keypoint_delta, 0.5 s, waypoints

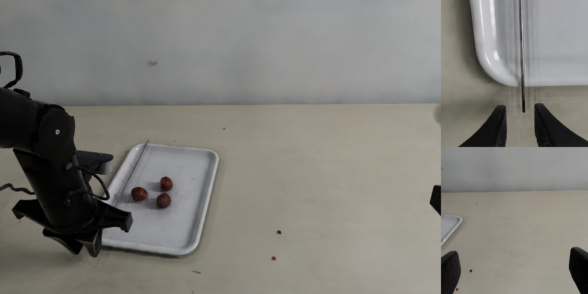R 249 227 202, -18 32 93, 98 8 16, 91. L -208 424 287, -1 100 -1, 99 1 -14, 25. Camera 459, -1 63 77, 100 1 0

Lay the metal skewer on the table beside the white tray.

R405424635492570441448574459 L504518499476500505524500499
